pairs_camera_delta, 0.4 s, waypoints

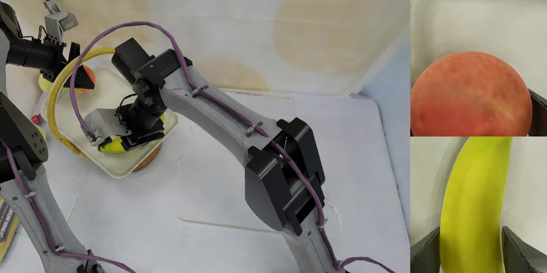R -157 1 663, -56 52 64, -56 -81 17, 41. L -310 -145 729, 59 -1 81, 75 37 -55, 69. Camera 700, -1 -48 -88

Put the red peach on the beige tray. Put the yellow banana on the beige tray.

R: position x=+2 y=-9 z=-15 rotation rx=+0.6 ry=-2.1 rz=+0.2 grip=+17 | L: position x=+24 y=+2 z=-8 rotation rx=+4.5 ry=+0.7 rz=-0.7 grip=-11
